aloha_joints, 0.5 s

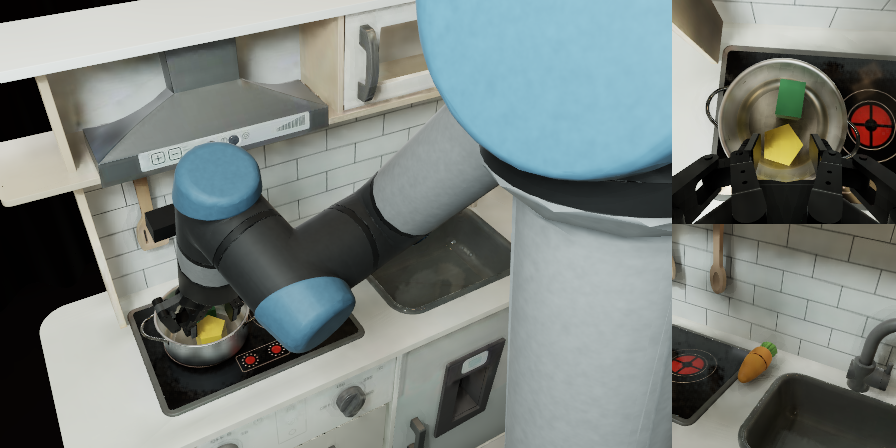R joints -164 -80 135 -165 -94 12, 425 240 65, 35 2 -94, 6 -100 0, 45. Camera -113 355 641, 68 -37 -63, -48 -88 0
[-2.867, -1.400, 2.363, -2.879, -1.644, 0.201, 0.52]

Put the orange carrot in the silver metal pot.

[-3.213, -1.488, 2.497, -3.042, -1.546, -0.049, 0.65]
